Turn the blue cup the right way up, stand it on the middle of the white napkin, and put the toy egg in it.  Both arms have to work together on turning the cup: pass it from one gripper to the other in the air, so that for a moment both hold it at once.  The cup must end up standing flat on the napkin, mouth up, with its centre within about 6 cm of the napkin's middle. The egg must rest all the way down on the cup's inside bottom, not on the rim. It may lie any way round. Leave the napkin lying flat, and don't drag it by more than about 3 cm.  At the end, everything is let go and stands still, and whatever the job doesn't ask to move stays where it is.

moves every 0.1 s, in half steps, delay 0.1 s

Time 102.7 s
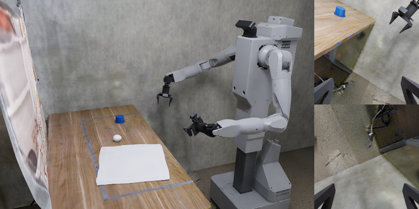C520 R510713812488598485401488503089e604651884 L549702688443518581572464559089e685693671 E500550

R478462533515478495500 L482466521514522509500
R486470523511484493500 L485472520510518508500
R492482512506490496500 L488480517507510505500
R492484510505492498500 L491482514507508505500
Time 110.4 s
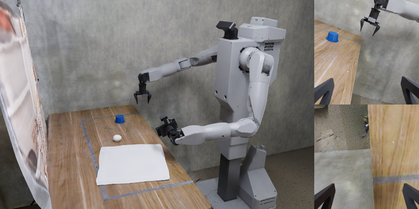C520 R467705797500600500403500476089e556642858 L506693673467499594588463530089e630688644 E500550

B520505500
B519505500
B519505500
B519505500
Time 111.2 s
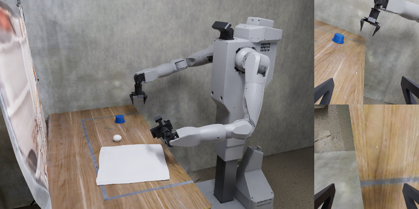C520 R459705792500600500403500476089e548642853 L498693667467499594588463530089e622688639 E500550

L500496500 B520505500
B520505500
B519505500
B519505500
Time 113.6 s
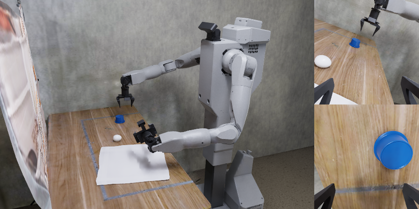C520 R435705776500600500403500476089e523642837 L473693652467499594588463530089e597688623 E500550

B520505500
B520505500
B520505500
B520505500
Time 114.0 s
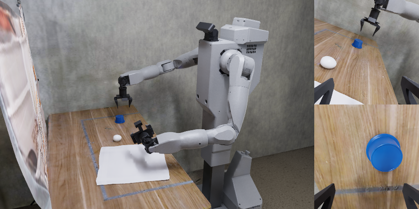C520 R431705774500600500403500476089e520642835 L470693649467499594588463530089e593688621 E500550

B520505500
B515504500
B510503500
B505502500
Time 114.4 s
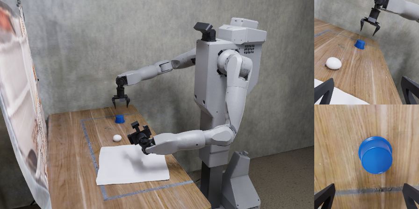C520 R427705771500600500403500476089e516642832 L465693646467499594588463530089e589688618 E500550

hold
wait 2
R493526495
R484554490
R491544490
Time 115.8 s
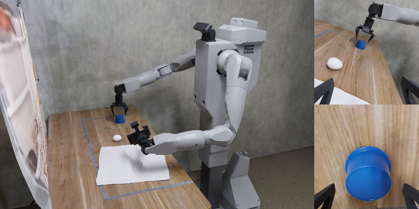C520 R423721769499600500403499476089e514648826 L465693646467499594588463530089e588688617 E500550

R504518499
R504518499 L500496500
R502518501
R502518501
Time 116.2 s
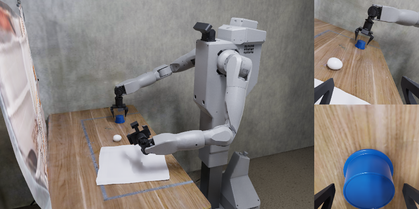C520 R423724770499600500403499476089e514650825 L465693646467499594588463530089e588688617 E500550

R504512499
R504506499
hold
hold
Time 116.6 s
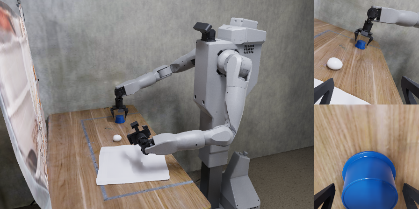C520 R423726770500600500403500476089e514651824 L465693646467499594588463530089e588688617 E500550

hold
hold
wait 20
R500496500501500498466
R500496500501500498466 L499496502
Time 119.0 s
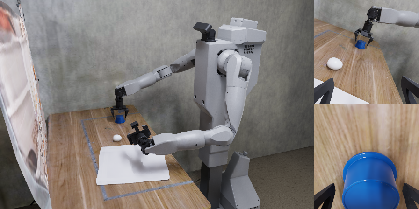C520 R423726770500600500403500476082e515651824 L465693646467499594588463530089e588688617 E500550

R498496499500500500480 L499496502
R501494498500500500490 L501498503
R501494498500500500490 L499498504
R500494500500500500490 L499496504e500490487
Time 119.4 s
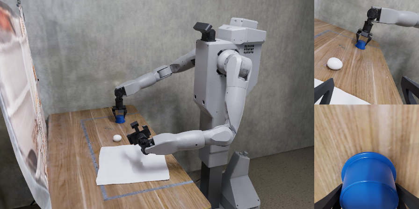C520 R423727770500600501403500476065e515651824 L465693646467499594588463530089e589688617 E500550

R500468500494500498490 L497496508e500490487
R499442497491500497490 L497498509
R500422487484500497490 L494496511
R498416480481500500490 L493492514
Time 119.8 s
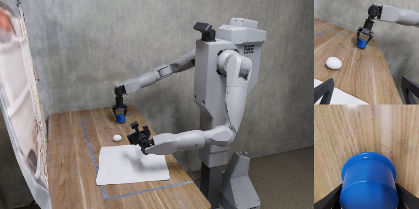C520 R425722768503600496403502475065e515649826 L465694647467499594588463530089e589688616 E500550

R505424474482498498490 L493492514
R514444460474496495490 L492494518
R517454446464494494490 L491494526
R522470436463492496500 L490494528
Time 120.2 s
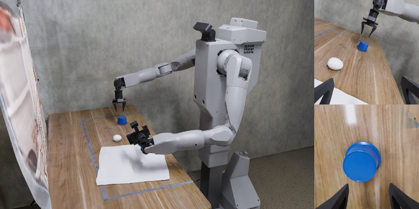C520 R425707761505598479403499474053e515646828 L463694648466500594588463531089e588688617 E500550

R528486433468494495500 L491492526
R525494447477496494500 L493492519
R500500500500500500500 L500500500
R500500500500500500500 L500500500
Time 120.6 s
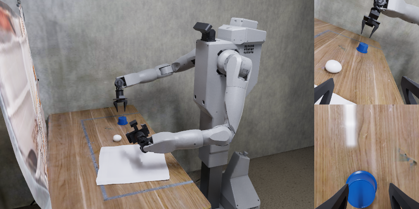C520 R429705751510592461404498471053e517649828 L462693652466499594588464531089e588689618 E500550

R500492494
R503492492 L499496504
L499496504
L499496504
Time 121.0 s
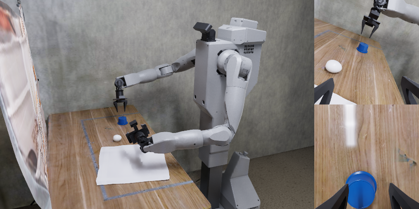C520 R429704751509591461404497471053e517649828 L462694652466499594588464531089e588689618 E500550

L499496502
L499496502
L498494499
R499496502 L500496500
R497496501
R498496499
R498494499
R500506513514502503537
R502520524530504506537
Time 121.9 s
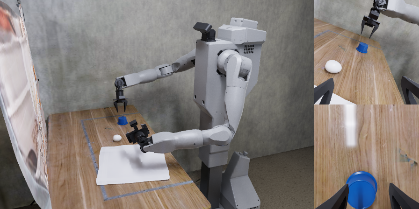C520 R429705751509592462404498471060e517649828 L462693652467499594588464531089e587688618 E500550

R505526527536504506523
R502520524535504508505
R497518527535504508500
R500518523533504507500
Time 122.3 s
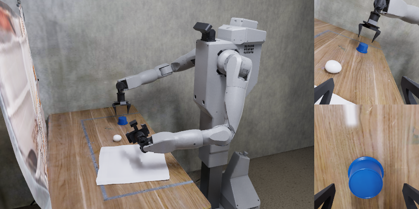C520 R430712757503599486403499474089e516648828 L462693652467499594588464531089e587688618 E500550

R499528515522504503500
R500534506510502501500
R501534503
R501530503
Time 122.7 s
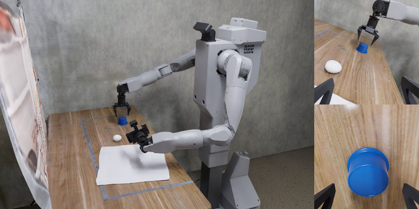C520 R430718760500600499403500476089e515649826 L462693652467499594588464531089e587688618 E500550

R503526503
R504522501
R504518499
R502516501
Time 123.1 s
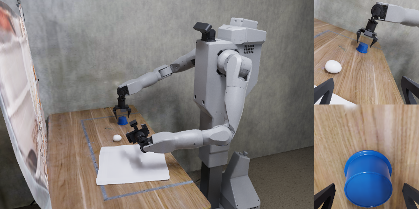C520 R430722760500600499403500476089e515650825 L462693652467499594588464531089e587688618 E500550

R502516501
R502516501
R504516499
R504510501
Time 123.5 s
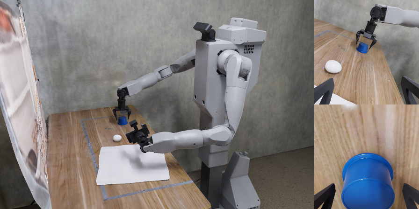C520 R429725760500600499403500476089e515652824 L462693652467499594588464531089e587688618 E500550

R502504501
hold
hold
hold
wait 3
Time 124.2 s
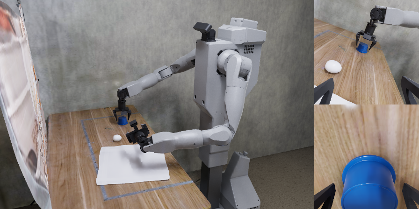C520 R430727760500600500403500476089e515652824 L462693652467499594588464531089e587688618 E500550

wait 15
R500496500
hold
R502496501502500501465
R500496500502500501465
R500496500500500500478
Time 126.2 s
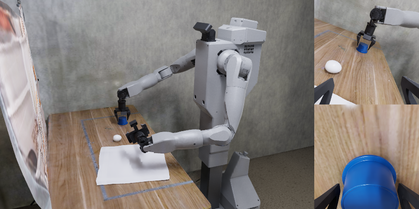C520 R430727761500600500403500476071e515652824 L462693652467499594588464531089e587688618 E500550

R500496500500500500489
R500496500500500500489
R500494500500500500489
R500496500
hold
R500496500
R500496500
R500496500
hold
hold
hold
hold
L500496500
hold
hold
hold
hold
hold
hold
R498496499
hold
R500496500
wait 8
R499468497494500500490 L498496506
R499440497490500499490 L496496511
R502424488484500497490 L495496513
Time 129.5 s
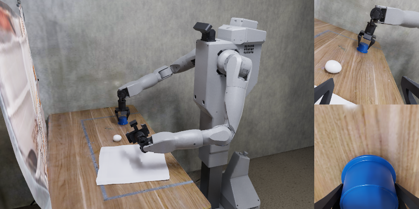C520 R431725760501600498403501476066e515651825 L462694652467499594588464531089e587689618 E500550

R500420483482500498490 L495496515
R504428476482498498490 L495498513
R511444463474494495490 L493496514
R513456451466492494490 L492496516
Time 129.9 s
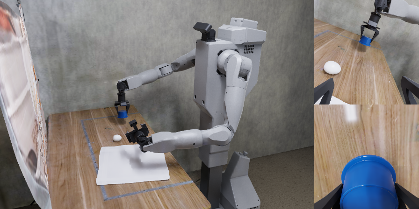C520 R431710755504599484403499475066e516648828 L462694654466499594588463531089e587689619 E500550

R519470441463494496490 L492494516
R523482434464494494490 L492494516
R520496454477494494490 L494496511
R517494451476494496490 L494494511
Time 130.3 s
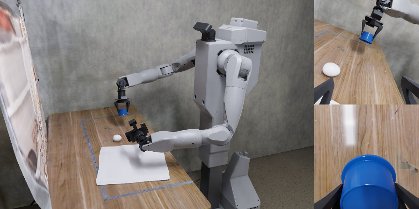C520 R434703744508592461404497471066e518650828 L461694657466499594588463531089e586689621 E500550

R515484438470494496490 L493494513
R513486451476496496490 L496496511
R514492448476496496490 L495494515
R518486436470494496490 L493494514
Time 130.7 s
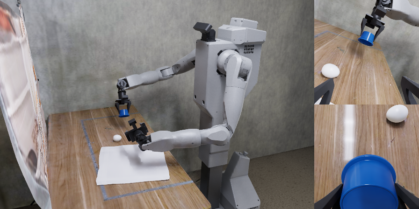C520 R437701734512583446405494468066e518654826 L460694658466499594588463531089e586689621 E500550

R513490451475496498490 L495494513
R516490448476496496490 L495494513
R517486438468496495490 L493494513
R510486453476496496490 L494496511
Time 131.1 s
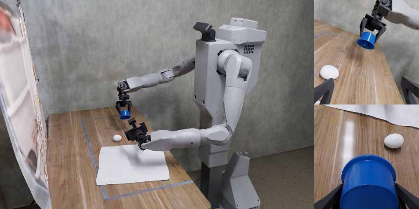C520 R439699725516573434406491466066e520658823 L460694660466499594588463531089e585689622 E500550

R517492446476496496490 L493494513
R520486437470494496490 L493494514
R515490450476496496490 L494494511
R517494446474496495490 L495494513
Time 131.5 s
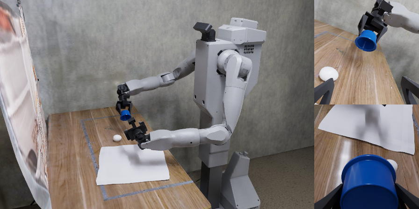C520 R442696712521557420407486466066e521664817 L459694662466499594588464531089e585690623 E500550

R518488436468494495490 L493496514
R512492453476496496490 L496496511
R519494445476496496490 L495494513
R522492436468496495490 L493496513
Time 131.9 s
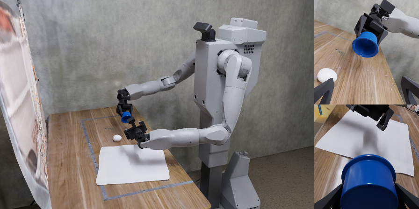C520 R445694702525541412408482465066e522670809 L458694664466499594588463531089e584690624 E500550

R515492452474498495490 L494496511
R518498449477496494490 L493494513
R518496449476494496490 L493494513
R515496452476496496490 L495494513497500501500
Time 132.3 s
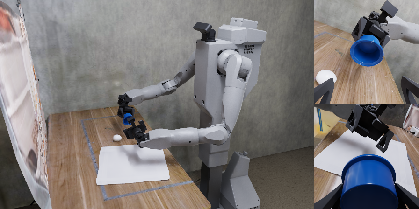C520 R449694692529524407409478466066e524676802 L457693666467499594588464531089e584690625 E500550

R511496468484498497490e511520463 L497494509
R509496475488498498490 L497494508
R509496475488498498490 L496494505
R508498477488498498490 L495494507
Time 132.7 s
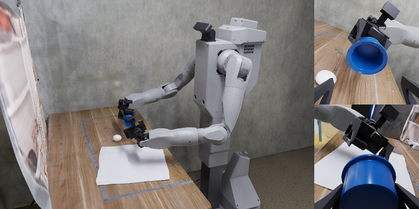C520 R451693686531513406409476467066e525680795 L457694667466500594588464531089e583690625 E500550

R507496479488498498490 L495494507
R507496481490498499490 L495494507
R505496485492500497490 L498496506
R505494487492500497490 L496496505
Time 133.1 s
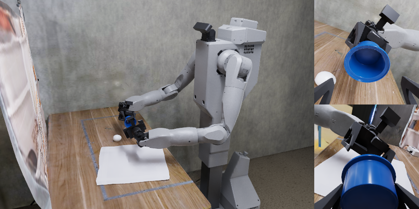C520 R452693682533506406409475467066e526682791 L457693668466500594588464531089e583690626 E500550

R505494487492498499490 L497496503
R504496489494498500490 L499494504
R501496492 L499496502
R501496498
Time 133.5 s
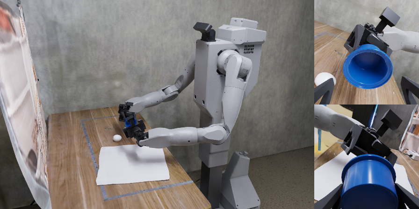C520 R453693680534502406409474467066e527683789 L456693668466500594588464531089e583690626 E500550

R500496500
R500496500
R500494500
R500496500
L499496502
R500496500
R500496500
R500496500
hold
hold
R498496499
R498496499
hold
R500496500
R500496500
R500496500
hold
R500496500
R500496500
hold
R500496500
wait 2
L500498506
L498498512
L498498512
L499500515
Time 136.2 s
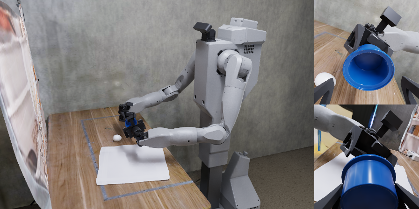C520 R453693679534501406409474467066e527683788 L456693669466500594588464531089e582690627 E500550

L499500515
L498498512
L497498514
L497498514501500498500
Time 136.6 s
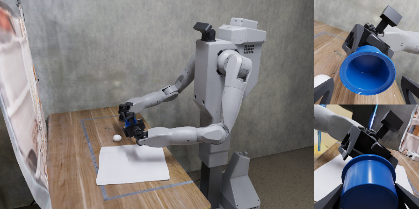C520 R453693679534501406409474467066e527683788 L455694672466500594588464531089e582690628 E500550

L497498514
L497498514
L495496513
L496496511
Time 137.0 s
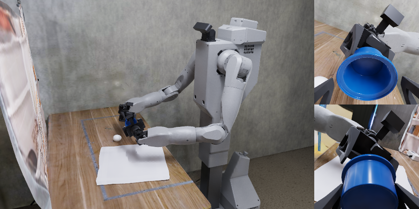C520 R453693679534501406409474467066e527683788 L455694674466500594588463531089e581691629 E500550

L495494513
L495494513
L495496513
L497496508
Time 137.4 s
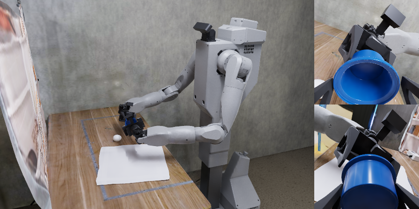C520 R453693679534501406409474467066e527683788 L454694677467500594588464531089e581691630 E500550

L499496502
hold
hold
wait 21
L500498500500500500482
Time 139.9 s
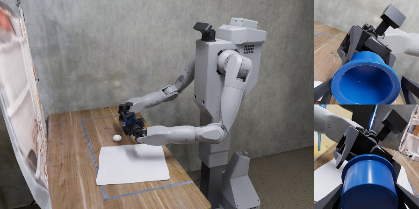C520 R453693679534501406409474467066e527683788 L454693678467500594588464531089e580691631 E500550

R500496500 L500496500500500500482
L500496500500500500491
L500496500500500500491
L499496502500500500491
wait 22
R500496500500500500514 L500498500
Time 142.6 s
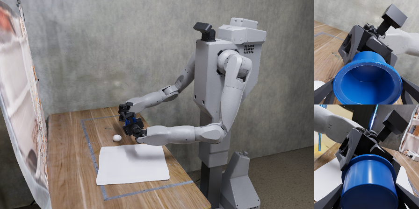C520 R454693679534501406409474467066e527683788 L454694678466500594588464531081e580691631 E500550

R500496500500500500511 L501498498
R489498526500500500508 L507498481
R482500553 L511498462
R475508553506496508500 L515502450492502499490
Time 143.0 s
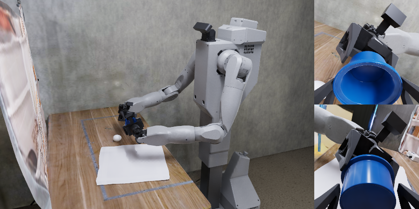C520 R453693681534500406409474467075e526683789 L454694677467500594588463531081e581691630 E500550

R472516543512492519500 L513504439484502497490
R480510521516486527500 L510504440474502495490
R485500505517482529500 L503496448472504496490
R490498499519482532500 L501496454469506498490
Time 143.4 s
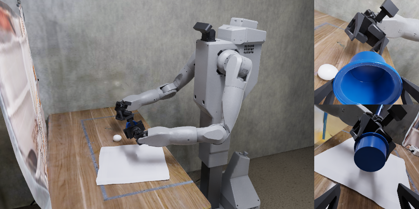C520 R448697690538513409415465459075e522679791 L456696667468512594587464534081e582688622 E500550

R487500500519482532500 L501500454470504496490
R488504504519482532500e459460507 L504498453470504496490
R488506504519482532500e461458510 L503498450470504496490
R483502507519484532500 L503500450470504496490
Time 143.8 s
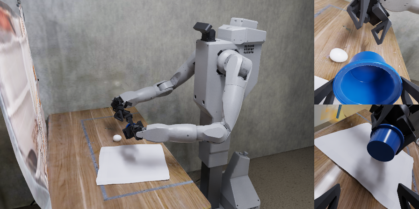C520 R447699688545534417431455444075e515674790 L457697659472533590587469538081e580683613 E500550

R479500505519484532500 L503498450470504496490
R485504501519484532500 L502498452470504496490
R491506497519482530500 L502496452470504496490
R491506497519482530500e472468501 L502496452472504495490
